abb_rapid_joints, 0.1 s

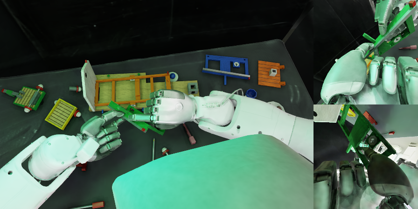R joints 62 -37 3 87 -128 -48 22, 393 83 200, 20 85 -49, -21 -45 -87, 4, tips -40 -88 193, -40 -99 193, -25 -78 97, -5 -81 92, 14 -86 82. L joints 41 -64 25 107 35 -16 -23, 427 109 176, 45 -88 17, -15 -26 -95, 7, tips -41 86 191, -42 101 191, -27 76 99, -5 78 94, 13 84 84. Camera 159 60 799, 41 -7 -91, -17 -98 0
T_ROB_R: MoveAbsJ [61.8,-36.9,3.0,87.0,-128.2,-47.9,22.1], vmax, fine, tool0;
T_ROB_R: g_MoveTo 4.0;
T_ROB_R: Set_thumb [-39.8,-88.0,192.8];
T_ROB_R: Set_index [-39.8,-98.7,192.5];
T_ROB_R: Set_middle [-25.2,-78.0,96.9];
T_ROB_R: Set_ring [-4.7,-80.9,91.5];
T_ROB_R: Set_little [13.6,-86.3,81.7];
T_ROB_L: MoveAbsJ [41.5,-64.2,25.0,107.2,35.4,-16.3,-22.8], vmax, fine, tool0;
T_ROB_L: g_MoveTo 6.7;
T_ROB_L: Set_thumb [-41.3,86.0,190.6];
T_ROB_L: Set_index [-41.9,100.5,190.7];
T_ROB_L: Set_middle [-26.5,76.1,98.5];
T_ROB_L: Set_ring [-5.5,78.4,94.0];
T_ROB_L: Set_little [12.8,84.3,83.9];

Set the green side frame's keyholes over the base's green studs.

T_ROB_R: g_MoveTo 15.0;
T_ROB_R: Set_thumb [-40.2,-87.2,193.3];
T_ROB_R: Set_index [-39.8,-98.6,192.5];
T_ROB_L: MoveAbsJ [41.5,-64.2,25.0,107.2,35.5,-16.4,-22.9], vmax, fine, tool0;
T_ROB_L: g_MoveTo 0.0;
T_ROB_L: Set_thumb [-41.3,86.0,190.7];
T_ROB_L: Set_index [-41.9,100.6,190.7];
T_ROB_L: Set_little [12.8,84.3,83.8];
